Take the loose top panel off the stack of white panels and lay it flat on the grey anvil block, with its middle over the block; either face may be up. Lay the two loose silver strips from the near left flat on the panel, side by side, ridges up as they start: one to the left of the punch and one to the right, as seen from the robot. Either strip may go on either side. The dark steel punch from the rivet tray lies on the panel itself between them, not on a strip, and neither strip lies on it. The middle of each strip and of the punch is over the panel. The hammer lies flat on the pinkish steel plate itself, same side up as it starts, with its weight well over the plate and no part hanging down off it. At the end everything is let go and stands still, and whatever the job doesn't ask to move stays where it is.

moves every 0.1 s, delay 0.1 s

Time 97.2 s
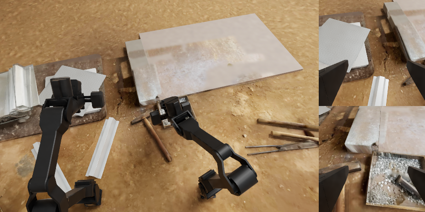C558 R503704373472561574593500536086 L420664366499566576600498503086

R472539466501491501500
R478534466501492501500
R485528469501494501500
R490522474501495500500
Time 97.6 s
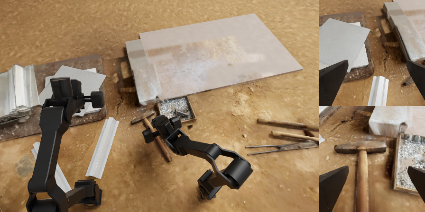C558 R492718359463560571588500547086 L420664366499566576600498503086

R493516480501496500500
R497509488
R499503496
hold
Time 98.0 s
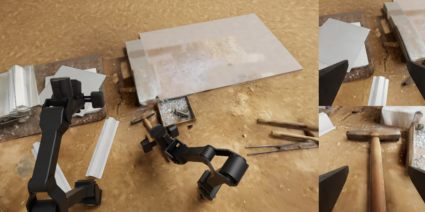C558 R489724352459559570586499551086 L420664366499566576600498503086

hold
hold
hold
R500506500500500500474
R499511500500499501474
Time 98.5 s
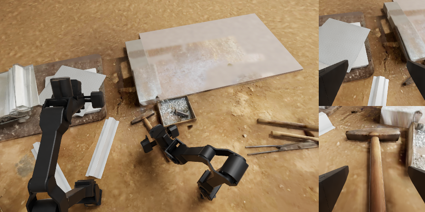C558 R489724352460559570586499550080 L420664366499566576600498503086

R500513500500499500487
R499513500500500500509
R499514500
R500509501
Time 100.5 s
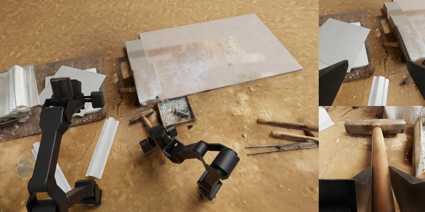C558 R487726354458560569585500552020 L420664366499566576600498503086

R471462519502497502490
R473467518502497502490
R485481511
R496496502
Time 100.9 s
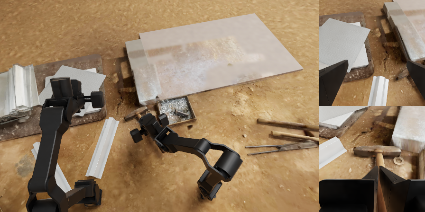C558 R476712361454556569583501555001 L420664366499566576600498503086

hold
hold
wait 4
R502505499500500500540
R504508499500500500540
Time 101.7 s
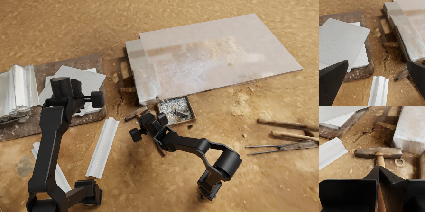C558 R476712361453556568583501556004 L420664366499566576600498503086

R505511497499500499540
R504510498499500499531
R504509498500499499513
R504508498500499499507
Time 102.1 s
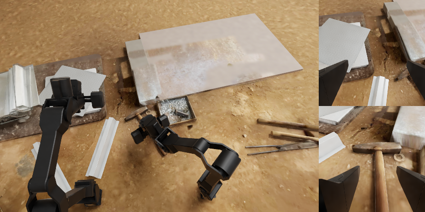C558 R478716361454557568583501555058 L420664366499566576600498503086

R502506498
R502506499
R502506499
R502506498
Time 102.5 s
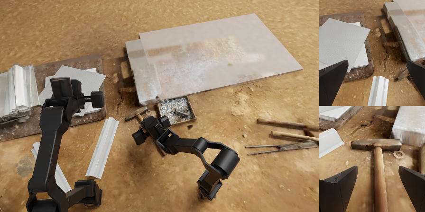C558 R479718360454557568583500556060 L420664366499566576600498503086

R502505499
R502504499
R502505499
R502505499
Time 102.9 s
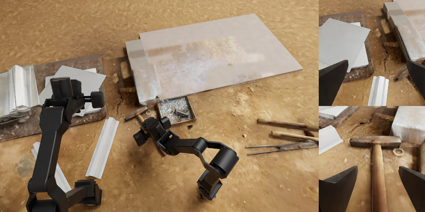C558 R480720360454557568583500556060 L420664366499566576600498503086

R502504499
R502505499499500499500
R502505499
R502505499
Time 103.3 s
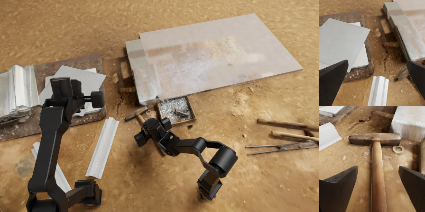C558 R480722359454558568583500556060 L420664366499566576600498503086

R502504499
R502505499
R501503499
R501502499
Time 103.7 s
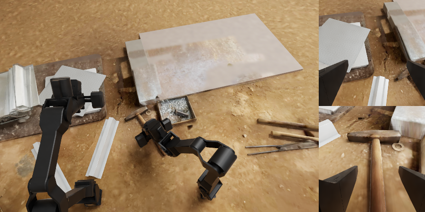C558 R481723359455558568583500556060 L420664366499566576600498503086

hold
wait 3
R499506500
R499513500
R499515500
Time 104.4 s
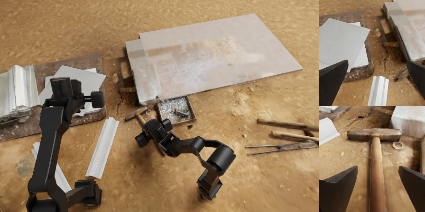C558 R481725359454558568583500556060 L420664366499566576600498503086

R500514500
R500515500
R500511500
R500509500
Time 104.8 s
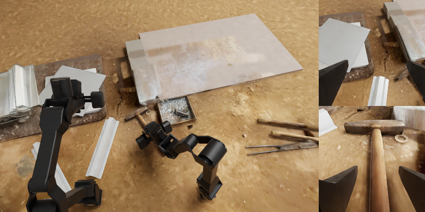C558 R481730359455558568583500556060 L420664366499566576600498503086

R500509500
R500507500
R500505500
R500503500499500500460
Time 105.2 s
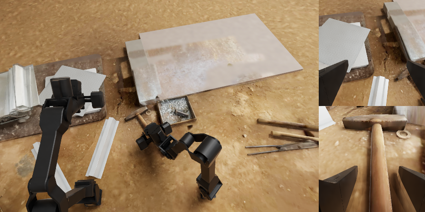C558 R481733359454558568583500556060 L420664366499566576600498503086

R500502499499500500460
R500501500500500500460
R499500500500499500476
R500501500500500500481
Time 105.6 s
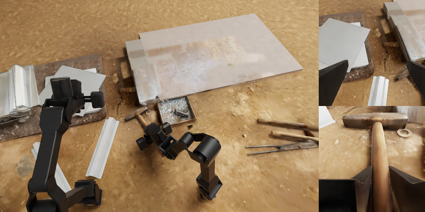C558 R481734359454558567583500556020 L420664366499566576600498503086

R500500501500500500481
R499493501501500500481
R497486502501500501490
R498480502
R498475502
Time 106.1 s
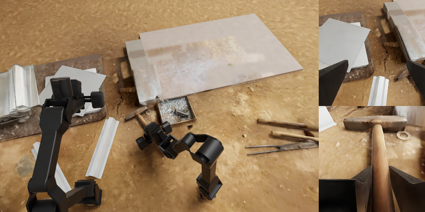C558 R481731359454559567583500556020 L420664366499566576600498503086

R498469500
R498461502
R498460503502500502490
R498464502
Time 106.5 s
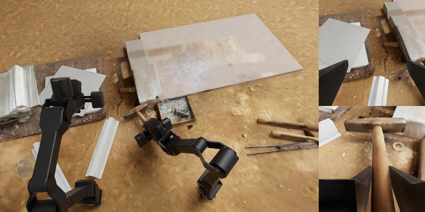C558 R481721359455560566583500556020 L420664366499566576600498503086

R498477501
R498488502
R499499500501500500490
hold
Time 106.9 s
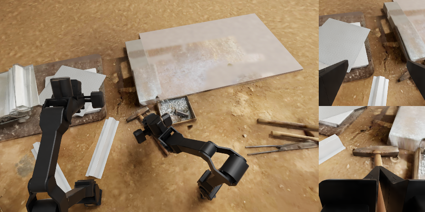C558 R480712360453557568583501556000 L420664366499566576600498503086

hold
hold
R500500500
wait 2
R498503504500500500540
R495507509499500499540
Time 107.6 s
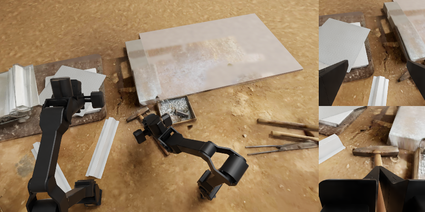C558 R480712360454557568583500556004 L420664366499566576600498503086

R494508511499499499538
R494508511499499499517
R494509510
R494508510499499499500
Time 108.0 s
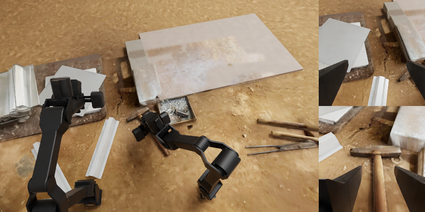C558 R478716364454558567582500557047 L420664366499566576600498503086

R495508509
R497505506
R497504505
R497505506499500500500
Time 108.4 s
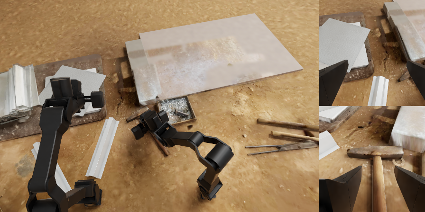C558 R477719367454559566582500557047 L420664366499566576600498503086

R496504507
R497505506499500499500
R497504505
R497503505
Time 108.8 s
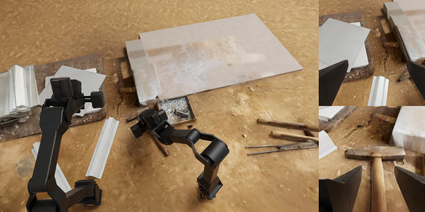C558 R475721369454561565582500557047 L420664366499566576600498503086

R497504504
R498504504499499499500
R498503503
R498502504
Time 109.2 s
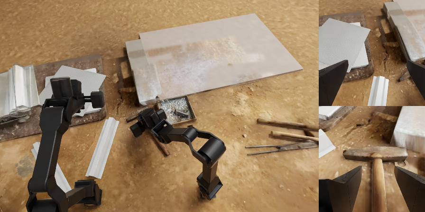C558 R474722371454561564582500558047 L420664366499566576600498503086

R498502503
R498502503
R498503503
R498502504
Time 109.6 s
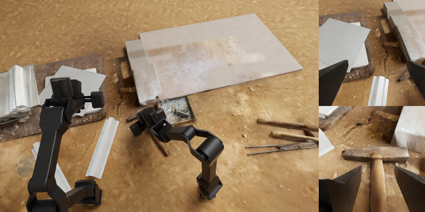C558 R474724372454562564582500558047 L420664366499566576600498503086

R498503504
R498502504499500500500
R498503503
R498502503
